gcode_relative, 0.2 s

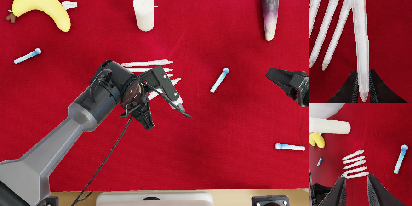R 343 -266 221, 50 64 -58, -14 -60 -79, 21. L 295 32 109, -12 -12 -99, -86 -48 16, 10. Camera 257 -10 853, 5 0 -100, -2 -100 -1

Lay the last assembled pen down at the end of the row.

T1 G91 G1 X-0.1 Y-0.3 Z-0.2 A0.0 B0.0 C0.0 S21.8
T2 G91 G1 X3.1 Y10.8 Z-14.1 A2.5 B-2.1 C-7.4 S0.0
